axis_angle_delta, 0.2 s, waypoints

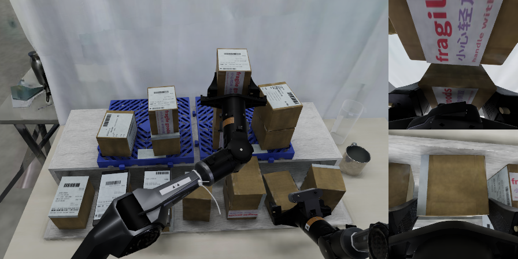R 294 -290 86, 80 12 -58, -15 99 1, 99. L 480 -112 401, 96 -4 27, 5 100 -1, 77. Camera -131 0 828, 71 -1 -71, -2 -100 0

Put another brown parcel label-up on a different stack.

right position: 0.0 0.1 -0.3; rotation: -0.81 -0.45 0.37 0.5; gripper: 10.0
left position: 0.8 0.0 -2.0; rotation: 0.83 0.53 0.19 0.9; gripper: 6.0
